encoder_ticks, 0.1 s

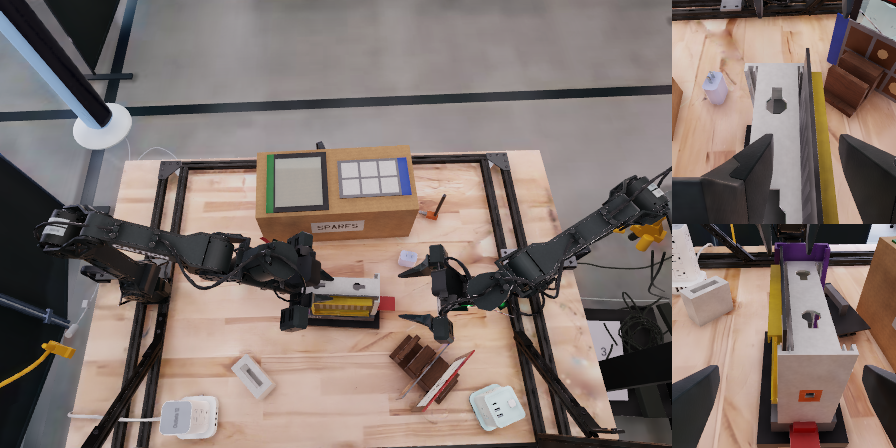R joints 27 58 34 -4 29 14, -75 -133 197, 7 91 -42, 100 -7 0, 79. L joints -10 86 66 -19 -5 -4, -60 25 214, -5 -78 -62, -100 6 1, 35. Camera -291 9 1034, 41 -1 -91, -3 -100 -1
2357,2713,2430,2007,2375,2212,79,1931,3027,2795,1837,1995,2003,35

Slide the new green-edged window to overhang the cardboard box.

2357,2713,2430,2007,2375,2212,80,1998,3026,2841,1758,2039,2045,70
